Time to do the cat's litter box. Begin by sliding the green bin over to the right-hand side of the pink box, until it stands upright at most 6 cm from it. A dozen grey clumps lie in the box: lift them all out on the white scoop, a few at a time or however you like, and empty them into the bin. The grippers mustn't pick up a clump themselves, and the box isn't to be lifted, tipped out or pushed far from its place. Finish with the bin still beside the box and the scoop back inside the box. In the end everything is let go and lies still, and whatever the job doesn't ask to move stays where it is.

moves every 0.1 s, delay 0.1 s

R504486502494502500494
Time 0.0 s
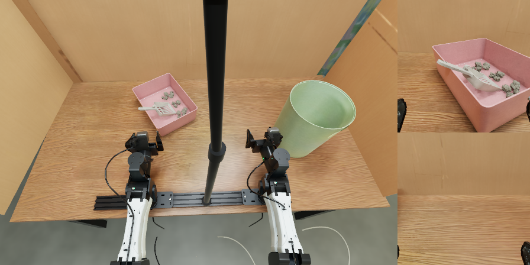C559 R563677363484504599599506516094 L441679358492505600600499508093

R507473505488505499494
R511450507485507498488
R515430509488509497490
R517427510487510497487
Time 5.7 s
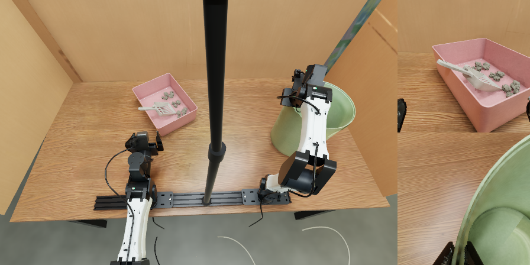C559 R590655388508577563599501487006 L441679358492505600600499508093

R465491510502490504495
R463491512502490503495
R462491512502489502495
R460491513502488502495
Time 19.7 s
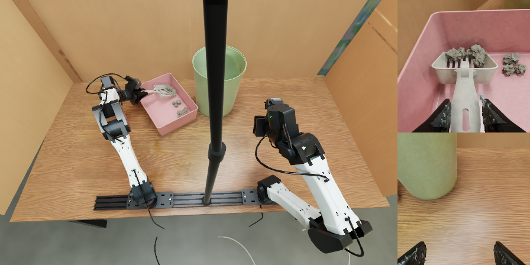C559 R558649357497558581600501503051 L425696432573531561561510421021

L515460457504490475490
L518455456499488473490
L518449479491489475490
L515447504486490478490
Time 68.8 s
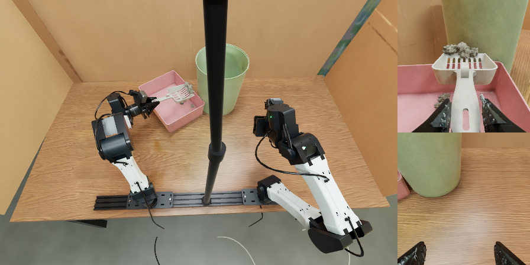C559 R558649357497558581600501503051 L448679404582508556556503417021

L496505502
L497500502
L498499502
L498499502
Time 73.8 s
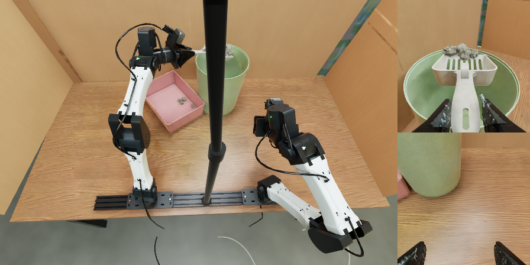C559 R558649357497558581600501503051 L492624422587518546547494412021

L509499498446491473490
L508499498438488468490
L509500498433488466490
L509500498431487465490
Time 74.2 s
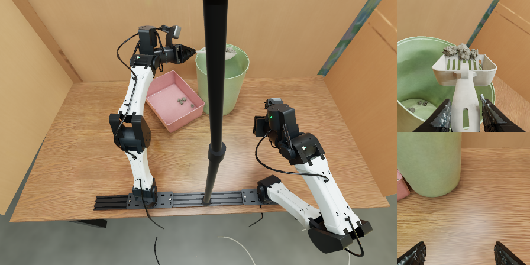C559 R558649357497558581600501503051 L492624422587518546548445431021

L509500498430487464490
L508500498430487464490
L508500498429487464490
L508500498429487464490
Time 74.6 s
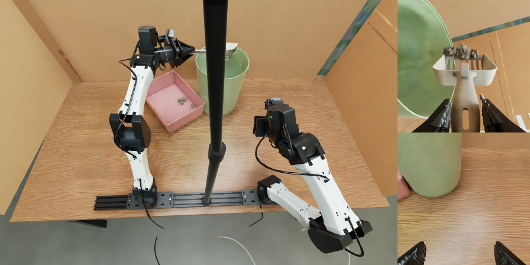C559 R558649357497558581600501503051 L492624422586519547522402498021

L508499498429487464490
L508499498429487464490
L508499498449491474490
L508500498468495483490
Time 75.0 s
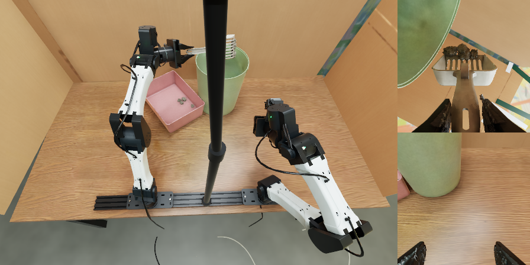C559 R558649357497558581600501503051 L492624422586519547490415552021

L508500498483498491490
L508500498491500495490
L508501498495500497490
L508501498497501498490
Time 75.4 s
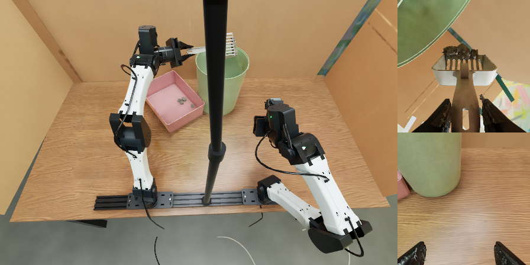C559 R558649357497558581600501503051 L492624422586519547480428566021

L507501498
L505503499
L502502500
L501503500
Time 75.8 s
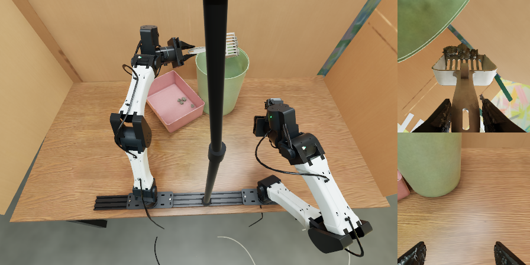C559 R558649357497558581600501503051 L494624422586519546479430568021

L500503500
L500503500
L500503500
L500503500
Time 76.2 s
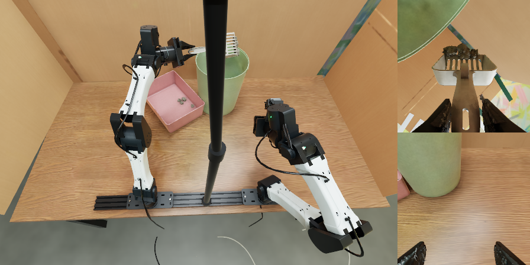C559 R558649357497558581600501503051 L494624422587519546479430568021

L500502500
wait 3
L500501500520504510490
L501501500539508520490
L500501500555511528490
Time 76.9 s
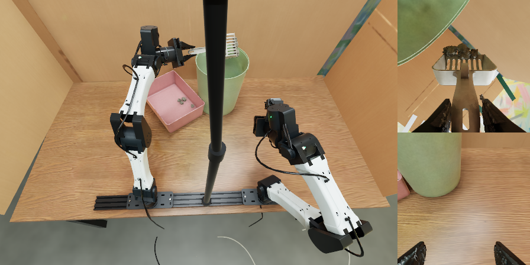C559 R558649357497558581600501503051 L494624422587519546486421559021

L500500500563513532490
L500499500567513533490
L500499500570514534490
L500498500571514535490
